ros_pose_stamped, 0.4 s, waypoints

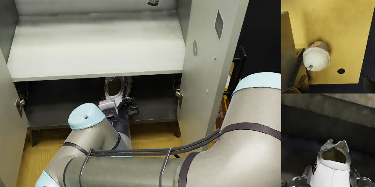R 596 -41 187, 96 -1 -29, 5 -98 21, 63. L 375 412 408, 46 -1 -89, 3 100 1, 88. Camera -121 -54 1001, 67 -6 -74, -10 -100 0
right_pose: {position: {x: 0.5955, y: -0.0405, z: 0.1866}, orientation: {x: 0.799, y: 0.086, z: 0.591, w: 0.070}}
right_gripper: {position: 0.0629}
left_pose: {position: {x: 0.3748, y: 0.4124, z: 0.4081}, orientation: {x: 0.013, y: 0.971, z: -0.001, w: 0.239}}
left_gripper: {position: 0.0876}

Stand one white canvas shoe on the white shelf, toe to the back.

right_pose: {position: {x: 0.6005, y: -0.0419, z: 0.1680}, orientation: {x: 0.800, y: 0.088, z: 0.589, w: 0.072}}
right_gripper: {position: 0.0237}
